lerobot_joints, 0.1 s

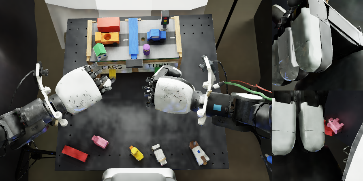R joints -35 -62 59 -51 37 -85, 438 -56 81, 28 22 -93, 2 -98 -22, 45, tips 38 107 69, 41 37 76, 22 74 4, 36 74 -11, 49 73 -28. L joints 50 -47 55 20 -55 75, 417 132 90, 25 -34 -91, 51 -75 42, 50, tips 24 -108 85, 22 -31 88, 23 -73 23, 39 -70 12, 57 -68 2. Camera 129 -10 839, 35 4 -94, 0 -100 -5
{"right_j1.pos": -35.3, "right_j2.pos": -61.8, "right_j3.pos": 59.5, "right_j4.pos": -50.8, "right_j5.pos": 37.3, "right_j6.pos": -85.2, "right_grip.pos": 48, "right_thumb_x.pos": 38.0, "right_thumb_y.pos": 106.9, "right_thumb_z.pos": 69.2, "right_index_x.pos": 41.0, "right_index_y.pos": 36.6, "right_index_z.pos": 75.9, "right_middle_x.pos": 22.2, "right_middle_y.pos": 74.2, "right_middle_z.pos": 4.0, "right_ring_x.pos": 36.2, "right_ring_y.pos": 73.5, "right_ring_z.pos": -10.5, "right_little_x.pos": 48.7, "right_little_y.pos": 72.9, "right_little_z.pos": -27.9, "left_j1.pos": 50.4, "left_j2.pos": -47.3, "left_j3.pos": 54.6, "left_j4.pos": 20.3, "left_j5.pos": -54.9, "left_j6.pos": 75.4, "left_grip.pos": 53, "left_thumb_x.pos": 24.1, "left_thumb_y.pos": -107.6, "left_thumb_z.pos": 85.2, "left_index_x.pos": 22.2, "left_index_y.pos": -31.5, "left_index_z.pos": 87.7, "left_middle_x.pos": 23.3, "left_middle_y.pos": -72.7, "left_middle_z.pos": 22.9, "left_ring_x.pos": 39.5, "left_ring_y.pos": -70.1, "left_ring_z.pos": 12.5, "left_little_x.pos": 56.8, "left_little_y.pos": -67.5, "left_little_z.pos": 2.1}

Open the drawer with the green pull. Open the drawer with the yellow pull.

{"right_j1.pos": -33.7, "right_j2.pos": -63.6, "right_j3.pos": 58.6, "right_j4.pos": -55.1, "right_j5.pos": 33.3, "right_j6.pos": -86.8, "right_grip.pos": 44, "right_thumb_x.pos": 37.9, "right_thumb_y.pos": 107.5, "right_thumb_z.pos": 69.3, "right_index_x.pos": 41.0, "right_index_y.pos": 36.0, "right_index_z.pos": 76.0, "right_middle_x.pos": 22.2, "right_middle_y.pos": 74.2, "right_middle_z.pos": 4.0, "right_ring_x.pos": 36.2, "right_ring_y.pos": 73.5, "right_ring_z.pos": -10.5, "right_little_x.pos": 48.7, "right_little_y.pos": 72.9, "right_little_z.pos": -27.9, "left_j1.pos": 45.9, "left_j2.pos": -49.9, "left_j3.pos": 55.7, "left_j4.pos": 33.1, "left_j5.pos": -48.5, "left_j6.pos": 82.2, "left_grip.pos": 44, "left_thumb_x.pos": 24.3, "left_thumb_y.pos": -105.7, "left_thumb_z.pos": 84.9, "left_index_x.pos": 22.5, "left_index_y.pos": -33.3, "left_index_z.pos": 87.3, "left_middle_x.pos": 23.3, "left_middle_y.pos": -72.7, "left_middle_z.pos": 22.9, "left_ring_x.pos": 39.5, "left_ring_y.pos": -70.1, "left_ring_z.pos": 12.5, "left_little_x.pos": 56.8, "left_little_y.pos": -67.5, "left_little_z.pos": 2.1}
